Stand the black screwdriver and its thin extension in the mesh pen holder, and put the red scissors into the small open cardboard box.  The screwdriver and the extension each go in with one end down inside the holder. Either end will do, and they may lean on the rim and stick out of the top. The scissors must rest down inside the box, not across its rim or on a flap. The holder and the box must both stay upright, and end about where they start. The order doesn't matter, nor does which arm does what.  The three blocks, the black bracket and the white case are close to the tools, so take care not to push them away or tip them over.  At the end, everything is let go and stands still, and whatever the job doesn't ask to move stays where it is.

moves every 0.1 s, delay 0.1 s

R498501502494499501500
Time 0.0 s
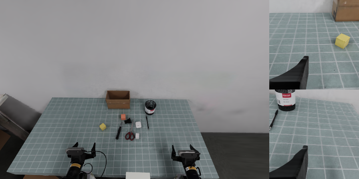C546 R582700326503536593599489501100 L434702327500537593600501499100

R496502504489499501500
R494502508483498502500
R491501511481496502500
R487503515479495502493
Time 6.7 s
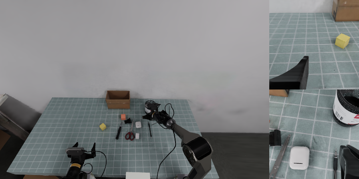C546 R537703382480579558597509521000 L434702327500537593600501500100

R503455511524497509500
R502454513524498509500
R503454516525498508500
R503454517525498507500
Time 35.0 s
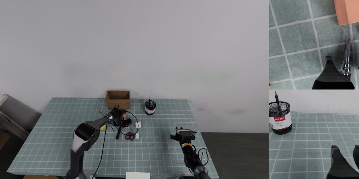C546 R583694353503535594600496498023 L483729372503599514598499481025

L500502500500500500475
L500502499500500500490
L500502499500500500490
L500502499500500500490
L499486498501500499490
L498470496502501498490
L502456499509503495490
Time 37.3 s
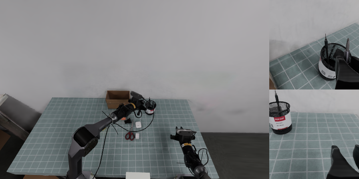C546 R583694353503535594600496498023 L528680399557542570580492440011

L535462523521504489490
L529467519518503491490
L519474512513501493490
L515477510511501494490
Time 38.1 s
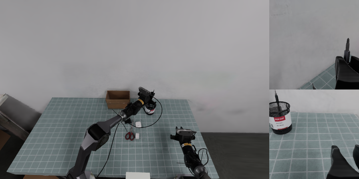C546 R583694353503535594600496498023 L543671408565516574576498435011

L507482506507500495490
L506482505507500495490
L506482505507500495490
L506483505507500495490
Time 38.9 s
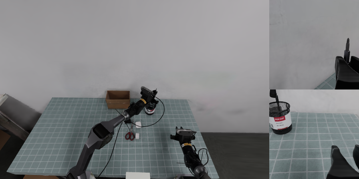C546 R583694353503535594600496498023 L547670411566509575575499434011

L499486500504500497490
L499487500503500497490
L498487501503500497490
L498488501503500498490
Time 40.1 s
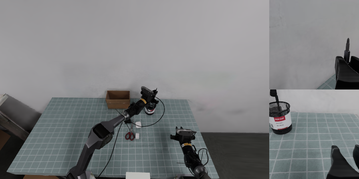C546 R583694353503535594600496498023 L547669411566508575575500434011

L498488501503499498490
L497488501503499498490
L497488501503499498490
L498488501503499498490
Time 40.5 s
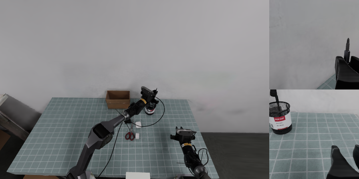C546 R583694353503535594600496498023 L547669411566508575575500434011

L498488501502499498490
L498488501502500497490
L498488500502500497490
L498488500502500497490
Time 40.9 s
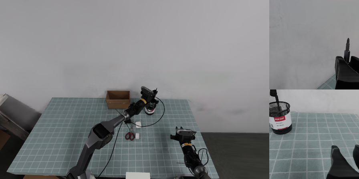C546 R583694353503535594600496498023 L547669411566508575575500434011

L498488501503499498490
L498488501503499498490
L497498500503499498490
L497508499503499498490
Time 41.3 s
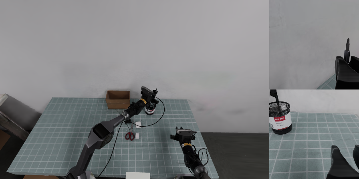C546 R583694353503535594600496498023 L547669411566508575575500434011

L496522498503499497490
L495533497503499497490
L496526498503500497490
L496524498503500497490
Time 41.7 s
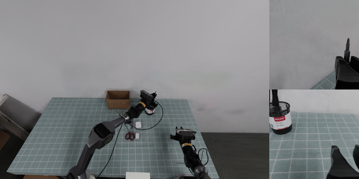C546 R583694353503535594600496498023 L546680410566507575575500434011

L495520498504499497490
L494516498504499497490
L495515499504499497490
L495512500504499497490
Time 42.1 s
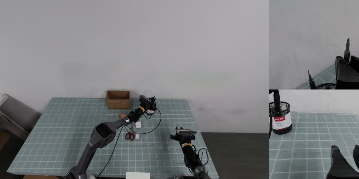C546 R583694353503535594600496498023 L546689409566505575575499434011

L495508500504499497490
L495506500503499498490
L496500501503499498490
L496499501503499498490
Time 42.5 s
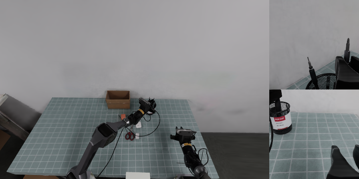C546 R583694353503535594600496498023 L545693408566504575575499434011

L496499501503499498490
L495501501503499498490
L495502501503499498490
L495502501503499498490
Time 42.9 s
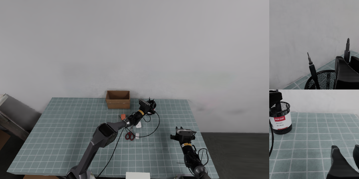C546 R583694353503535594600496498023 L545696408566502575575500434011

L496499501502499499490
L496496502
L496493502502499499524
L496493502502499499524
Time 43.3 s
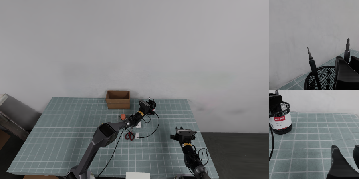C546 R583694353503535594600496498023 L545697408566502575575500434016

L496493502502499499518
L496493502
L496493502
L496494502
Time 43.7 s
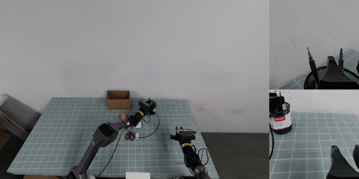C546 R583694353503535594600496498023 L545697408566502575575500434034

L496495502
L496496501
L498496501
L499496500
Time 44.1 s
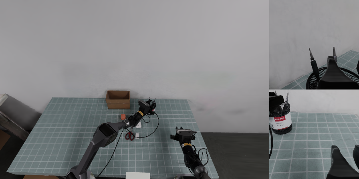C546 R583694353503535594600496498023 L544697408566501575575500434034

L500496500
L500496500
L499496500
L500496500
L499496501
L500497501
L500497500
L500497500
L500497500
L500497500
L500497500
L500497500
L500497501
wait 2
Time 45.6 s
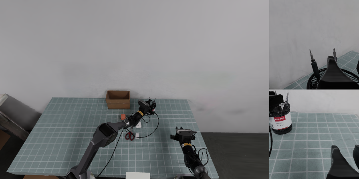C546 R583694353503535594600496498023 L544696408566501575575500434034

hold
L492495490497500502500
L484491481494500504500
L476492472490501506500
L473497468486502507500
L477502472486502506500
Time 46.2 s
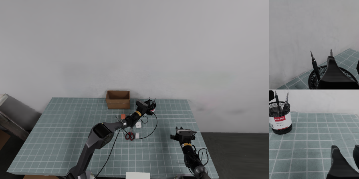C546 R583694353503535594600496498023 L537691401565509575575498434034

L479511474483503505500
L480518476479503504500
L480525476476502504500
L481528477475500505500
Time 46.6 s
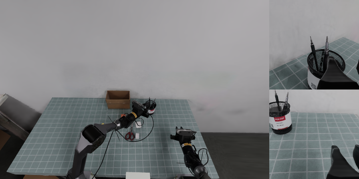C546 R583694353503535594600496498023 L530693393567525570574488434034

L480529477475498506500
L479530477475497507500
L477530476476494508505
L476530476477492509505
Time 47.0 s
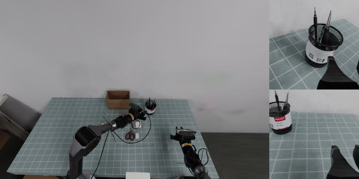C546 R583694353503535594600496498023 L524699385563546563577476441036

L475531476479489510500
L476531474480488511500
L476531472483487512500
L474531472485485513500
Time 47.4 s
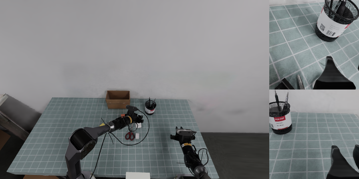C546 R583694353503535594600496498023 L517707378550564558586473457039

L474529474490484514500
L476526479493485514500
L479521483496487512500
L485515489498491509500
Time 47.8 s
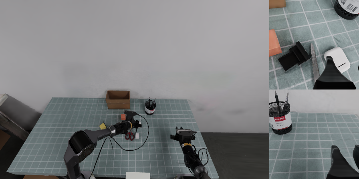C546 R583694353503535594600496498023 L510714371532575558594481473039

L487513491499493508505
L488512492500494507505
L488513492501494508500
L488513493501494508500
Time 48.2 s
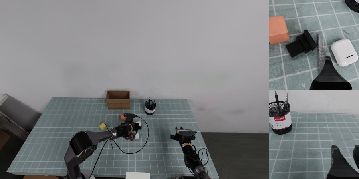C546 R583694353503535594600496498023 L508716368525576559596485478043

L489513494501495507500
L489514494500495507500
L489515494500496508500
L490514495500496508500
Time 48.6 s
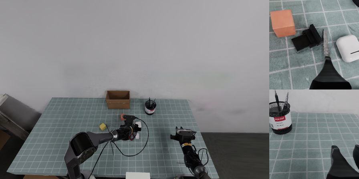C546 R583694353503535594600496498023 L506718367520577561598488483043

L491513496500497507500
L492511497500498505500
L493509498500499504500
L494509499500499504500
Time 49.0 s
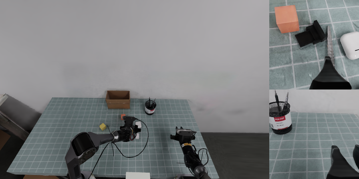C546 R583694353503535594600496498023 L505719366517577562598491484043

L495508499500499504500
L495508499500499504500
L495508499500499504500
L495508499500499504500
L495508499500499504500
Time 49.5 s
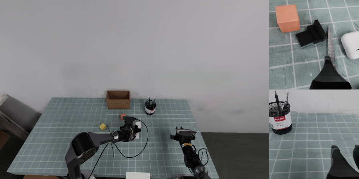C546 R583694353503535594600496498023 L505719366517577562598490485043

L495508499500500504500
L495508499500500505500
L495508499500500505500
L495508499500500504500
L495508499500499504500
L495508499500499504500
L495508499500499504500
L495508499500499504500
L495508499500500505500
L495508499500500505500
L495508499500500505500
L495508499500499504500
L495508499500499504500
L495508499500500505500
L495508499500500505500
L495508499500500505500
L494513498499501505489
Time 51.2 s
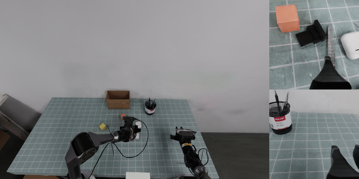C546 R583694353503535594600496498023 L505719366517577562598490485043

L493517498499502506489
L492521497498502506494
L493523497498501507500
L493525497497500507500
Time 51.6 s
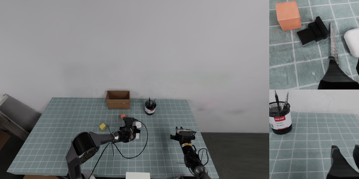C546 R583694353503535594600496498023 L504722365515578561598494483033

L492526497497500507500
L493524497497500506500
L493522497497500506500
L494518497498500505500
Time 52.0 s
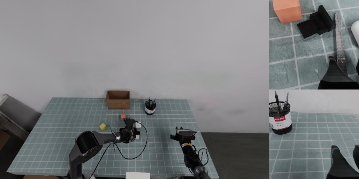C546 R583694353503535594600496498023 L503728364513580558598497483033

L494514498499500504500
L495511498499500503500
L495510498499500503500
L495510498499500503467
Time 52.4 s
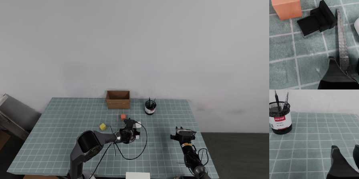C546 R583694353503535594600496498023 L503729364512580558598497483033

L495510498499500504467
L495510498499500503482
L495510498499500503488
L495510498499500503488
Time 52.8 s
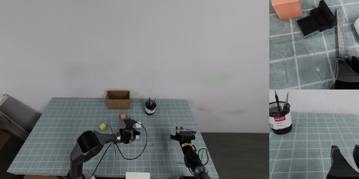C546 R583694353503535594600496498023 L503729364512581558598497483013

L494510498499499503488
L496493496499499502490
L498475493500498501490
L492464487499492497490
L486458484498485492490
L482463491497481490490
